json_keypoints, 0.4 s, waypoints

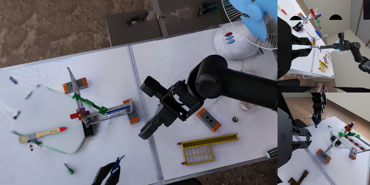R 339 -65 103, -13 58 -80, 62 -58 -52, 19. L 263 70 95, 60 -77 -24, -79 -51 -35, 14. Camera 150 21 1112, 32 -11 -94, -33 -94 0
{"right": {"points": [355.1, -134.1, 200.0, 327.1, -53.4, 113.5, 351.1, -76.0, 93.3]}, "left": {"points": [191.9, 161.7, 123.8, 250.0, 61.0, 89.5, 276.8, 78.2, 101.2]}}

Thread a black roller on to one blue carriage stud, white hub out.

{"right": {"points": [334.4, -102.7, 204.0, 310.4, -18.1, 121.8, 322.5, -28.7, 109.8]}, "left": {"points": [192.0, 161.8, 124.1, 255.6, 64.6, 92.3, 271.4, 74.7, 99.2]}}
